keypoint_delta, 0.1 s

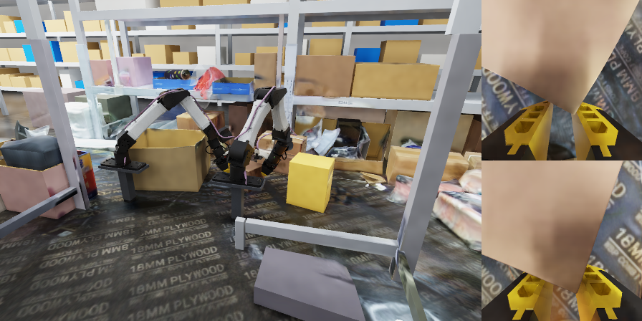R 129 593 1253, -40 91 13, 36 3 93, 24. L -62 585 1275, 47 87 -16, -21 -7 -98, 24. Camera 665, 0 38 92, 100 0 0

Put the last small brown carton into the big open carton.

R497489499503501507501501498 L497494501500503507499501498
